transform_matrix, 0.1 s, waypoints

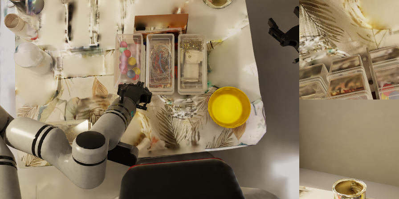R 419 -321 212, 92 27 -29, 29 -96 1, 64. L 309 59 156, 53 -21 -82, 39 92 1, 4. Camera 147 -17 866, 17 7 -98, -10 -99 -9
right matrix: 0.272 0.288 0.918 0.419 0.096 -0.957 0.272 -0.321 0.958 0.014 -0.288 0.212; gripper: 0.064
left matrix: -0.757 0.385 0.527 0.309 0.324 0.923 -0.208 0.059 -0.567 0.013 -0.824 0.156; gripper: 0.004

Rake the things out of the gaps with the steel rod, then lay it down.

left matrix: -0.756 0.384 0.530 0.315 0.310 0.923 -0.227 0.052 -0.576 -0.007 -0.817 0.165; gripper: 0.000
